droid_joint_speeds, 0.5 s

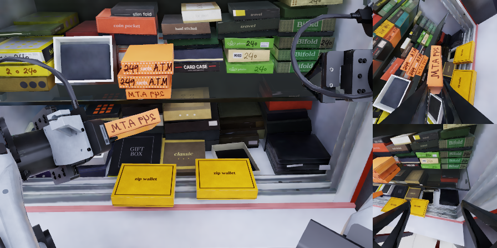R joints -39 38 65 -66 -48 -27, 196 -231 320, 87 25 -43, 24 -97 -8, 98. L joints 41 17 39 -73 77 104, 140 134 252, 75 -64 -17, -49 -35 -80, 24. Camera -228 -9 495, 85 3 -52, 4 -100 -1

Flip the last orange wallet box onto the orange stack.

[0.00, 0.00, 0.00, 0.00, 0.00, 0.00, 0.01, -0.65, 0.13, -0.05, 2.01, -0.09, -0.54, 0.88]
